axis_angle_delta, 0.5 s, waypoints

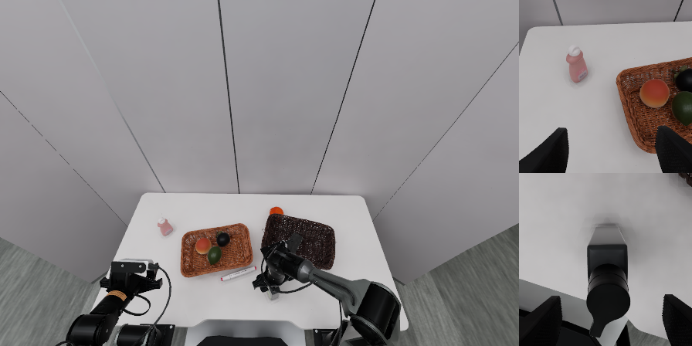R 170 -106 146, 0 -1 -100, 38 -92 0, 72. L 170 308 281, 79 1 -62, 0 -100 -2, 64. Camera -64 -50 1000, 66 0 -75, 1 -100 1

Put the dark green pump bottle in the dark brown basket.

right position: 0.0 0.3 -6.4; rotation: 0.60 -0.38 -0.70 0.4; gripper: 7.3
left position: 0.0 0.0 0.0; rotation: 0.81 0.56 -0.17 0.1; gripper: 6.5
